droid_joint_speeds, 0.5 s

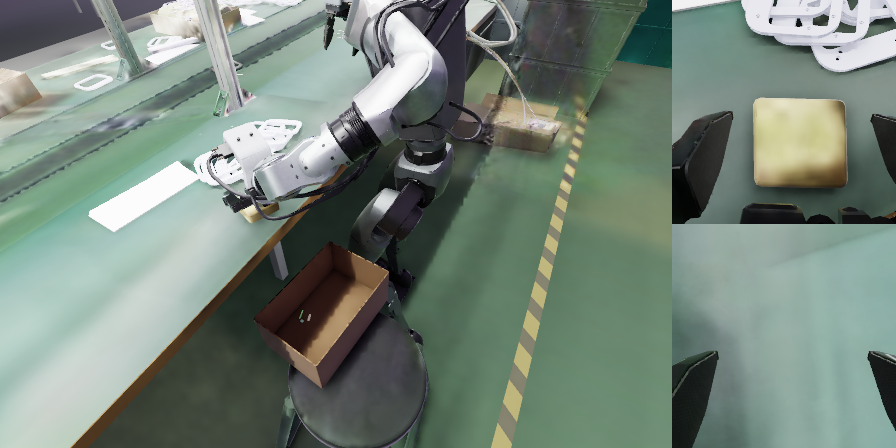R joints -53 -83 35 -28 40 37 61, 227 -121 100, 2 53 -85, 100 -5 -1, 81. L joints 59 50 40 1 -50 -10 -54, 89 357 44, 73 -26 -63, -33 -94 0, 81. Camera -294 632 424, 41 -54 -73, -82 -57 -4

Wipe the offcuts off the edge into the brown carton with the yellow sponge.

[0.00, 0.00, 0.00, 0.00, 0.00, 0.00, 0.00, 0.00, 0.14, 0.02, 0.27, -0.13, -0.26, 0.10, -0.06, 0.00]
